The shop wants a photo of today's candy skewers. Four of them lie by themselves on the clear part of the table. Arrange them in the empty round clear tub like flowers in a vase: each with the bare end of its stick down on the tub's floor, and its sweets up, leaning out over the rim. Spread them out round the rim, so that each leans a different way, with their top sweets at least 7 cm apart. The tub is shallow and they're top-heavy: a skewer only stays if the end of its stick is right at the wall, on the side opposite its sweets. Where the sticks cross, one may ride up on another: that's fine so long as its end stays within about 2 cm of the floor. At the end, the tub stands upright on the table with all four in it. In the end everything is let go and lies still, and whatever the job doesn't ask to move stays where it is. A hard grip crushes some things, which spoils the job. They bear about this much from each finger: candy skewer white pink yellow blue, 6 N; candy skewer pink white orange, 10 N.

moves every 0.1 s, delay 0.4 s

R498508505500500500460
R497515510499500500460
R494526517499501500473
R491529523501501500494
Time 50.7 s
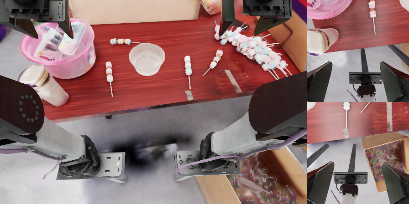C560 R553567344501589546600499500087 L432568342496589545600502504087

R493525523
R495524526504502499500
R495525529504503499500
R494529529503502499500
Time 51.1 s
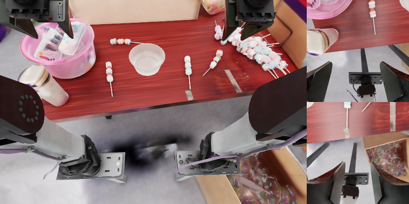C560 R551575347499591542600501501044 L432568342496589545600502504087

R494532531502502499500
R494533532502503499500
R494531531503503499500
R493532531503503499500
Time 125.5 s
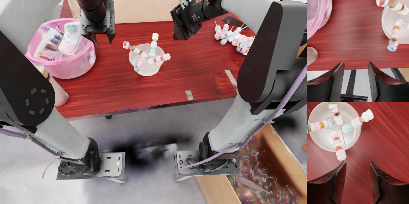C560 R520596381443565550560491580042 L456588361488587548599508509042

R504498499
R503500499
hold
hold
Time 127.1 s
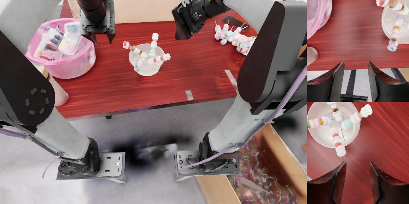C560 R522595381446568550561491579042 L456588361488587548599508509042

hold
hold
hold
hold
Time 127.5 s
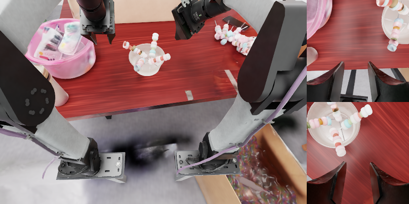C560 R522595381446568550561491579042 L456588361488587548599508509042

done
